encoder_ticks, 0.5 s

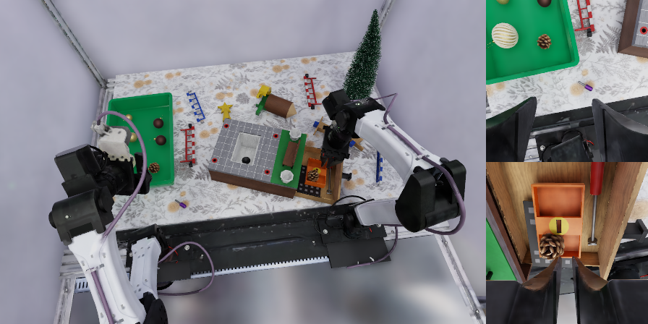R joints 12 75 58 -67 1 33, 195 -245 115, 12 1 -99, -35 -94 -5, 14. L joints 14 37 65 -72 19 17, 153 301 251, 73 -15 -66, -19 -98 1, 63. Camera -167 44 881, 46 -3 -89, -11 -99 -2
2182,2902,2713,1286,2055,2421,14,2205,2474,2784,1228,2266,2241,63

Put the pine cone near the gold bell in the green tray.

2210,2988,2767,1212,2004,2450,66,2205,2474,2784,1228,2266,2241,64
